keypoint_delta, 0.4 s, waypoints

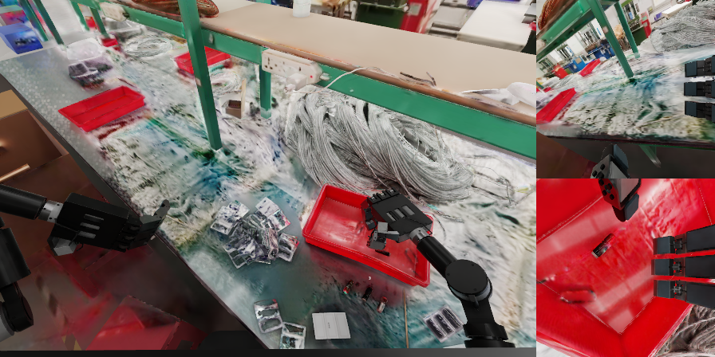R 326 717 436, 9 99 -10, -36 -6 -93, 51, tips -111 -60 135, -114 -119 135, -89 -137 135, -66 -157 128. L -424 570 422, -31 35 89, 95 5 31, 114, tips -111 41 144, -161 174 130, -136 197 129, -109 215 122. Base. Camera 768, -1 72 69, 100 1 0

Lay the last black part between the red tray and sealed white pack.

R518501490492501479490499506t500497498i508509497m507510497r507510497 L500500500t500500500i500500500m501499500 B500500501
